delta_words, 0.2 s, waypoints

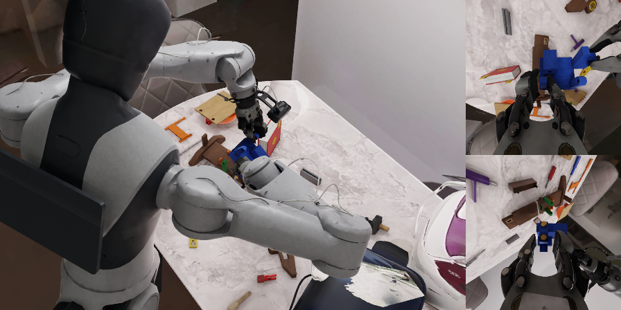R 31 1218 1104, -21 68 70, -61 -65 45, 36. L 65 1190 1214, 25 94 -23, -57 -5 -82, 13. Camera 1398, 0 72 69, 100 0 0

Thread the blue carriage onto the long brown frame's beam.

R down 3 tipaway 0 close 1 L right 0 close 13
